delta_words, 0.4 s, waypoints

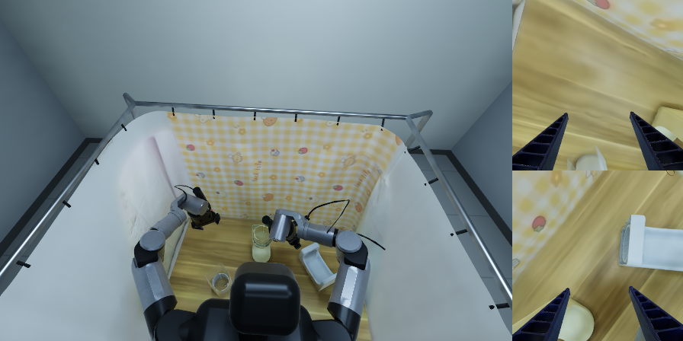R 191 1081 504, 36 89 28, 55 4 -84, 73. L -241 1121 590, 10 98 18, 94 -15 31, 80. Camera 1278, 0 75 66, 100 -1 0

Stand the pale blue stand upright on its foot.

R right 48 down 25 near 44 tipnear 1 cw 8 tipright 4 close 3 L right 0 tipaway 0 open 1
